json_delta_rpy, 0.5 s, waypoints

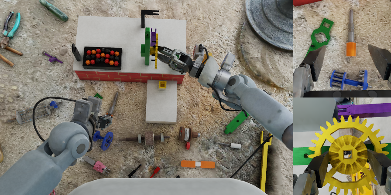R 523 -22 214, 45 89 0, 1 -1 -100, 56. L 346 167 111, 44 -13 -89, -26 -97 1, 64. Camera 104 12 1201, 26 0 -97, -1 -100 0

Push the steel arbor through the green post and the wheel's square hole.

{"right": {"position": {"x": 0.0, "y": -0.1, "z": -0.1}, "rotation": {"roll": 0.0, "pitch": 0.0, "yaw": -0.1}, "grip": 0.15}, "left": {"position": {"x": -19.3, "y": -8.7, "z": -36.9}, "rotation": {"roll": 2.5, "pitch": 7.6, "yaw": -2.0}, "grip": 0.63}}
